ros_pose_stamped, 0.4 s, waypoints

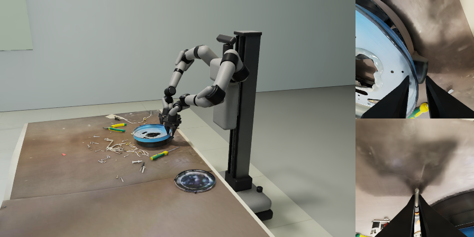R 314 -245 16, 31 13 -94, -8 99 11, 5. L 334 -25 60, 9 -7 -99, -78 61 -12, 26. Camera 923 1697 825, -33 -88 -34, -94 35 0
right_pose: {position: {x: 0.3136, y: -0.2445, z: 0.0158}, orientation: {x: -0.029, y: 0.985, z: 0.060, w: 0.158}}
right_gripper: {position: 0.0052}
left_pose: {position: {x: 0.3339, y: -0.0247, z: 0.0596}, orientation: {x: -0.439, y: 0.897, z: -0.052, w: 0.027}}
left_gripper: {position: 0.0262}

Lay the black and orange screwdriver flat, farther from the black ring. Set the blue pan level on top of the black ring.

right_pose: {position: {x: 0.2817, y: -0.2872, z: 0.0168}, orientation: {x: -0.054, y: 0.985, z: 0.062, w: 0.153}}
right_gripper: {position: 0.0018}
left_pose: {position: {x: 0.3483, y: -0.0056, z: 0.1182}, orientation: {x: -0.376, y: 0.925, z: -0.042, w: 0.022}}
left_gripper: {position: 0.0302}
